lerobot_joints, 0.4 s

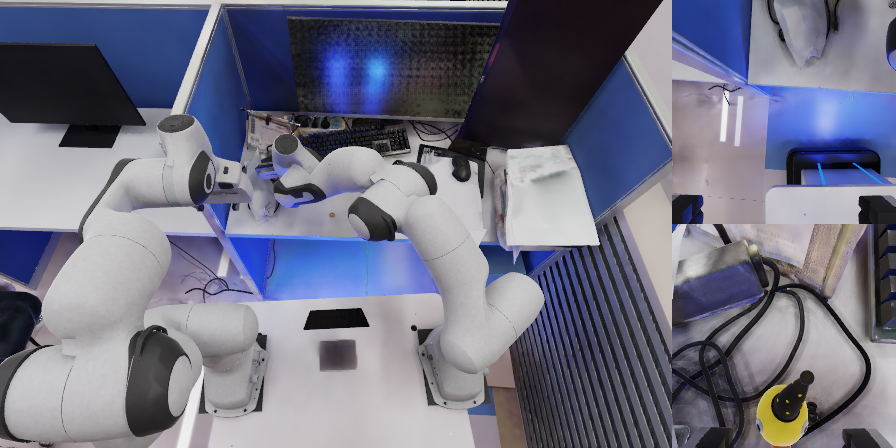R joints 38 60 1 -76 -14 154 84, 620 184 58, 32 14 -94, 20 -98 -7, 53. L joints 1 -40 -1 -157 0 115 46, 319 314 327, -5 0 -100, 0 -100 0, 78. Camera -186 16 1115, 49 -1 -87, -3 -100 -1
{"right_j1.pos": 37.6, "right_j2.pos": 59.7, "right_j3.pos": 1.2, "right_j4.pos": -75.9, "right_j5.pos": -14.5, "right_j6.pos": 154.3, "right_j7.pos": 84.5, "right_grip.pos": 67, "left_j1.pos": 1.1, "left_j2.pos": -39.6, "left_j3.pos": -0.9, "left_j4.pos": -157.0, "left_j5.pos": -0.2, "left_j6.pos": 114.7, "left_j7.pos": 46.1, "left_grip.pos": 99}

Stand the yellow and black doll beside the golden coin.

{"right_j1.pos": 37.1, "right_j2.pos": 64.9, "right_j3.pos": 1.7, "right_j4.pos": -69.4, "right_j5.pos": -14.1, "right_j6.pos": 153.5, "right_j7.pos": 83.6, "right_grip.pos": 61, "left_j1.pos": 1.1, "left_j2.pos": -39.6, "left_j3.pos": -0.9, "left_j4.pos": -157.0, "left_j5.pos": -0.2, "left_j6.pos": 114.7, "left_j7.pos": 46.1, "left_grip.pos": 99}
